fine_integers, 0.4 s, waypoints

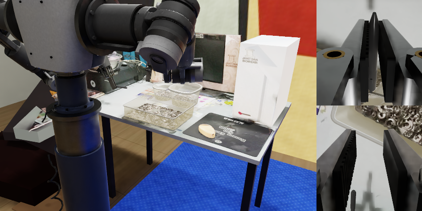R 479 16 170, 8 23 -97, -89 -41 -17, 20. L 437 216 100, 4 -42 -91, 93 34 -12, 7. Camera -541 -698 539, 78 50 -39, 54 -84 0
47850,1569,17002,-24526,15458,763,2017,43740,21572,9958,15871,23425,-4841,654

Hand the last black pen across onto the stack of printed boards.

47842,1577,16998,-24527,15457,765,2162,38819,38100,9215,16221,22254,-4738,110
